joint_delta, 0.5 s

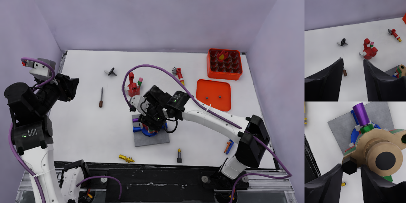R joints 54 94 79 -47 -10 -17, 201 12 160, 14 48 -87, 96 -27 1, 27. L joints 18 45 68 -31 36 -1, 258 286 401, 95 -30 -12, -29 -95 9, 32. Camera -166 15 965, 51 0 -86, 0 -100 0

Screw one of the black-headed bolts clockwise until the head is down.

R501501500503496500487 L500500500500500500499
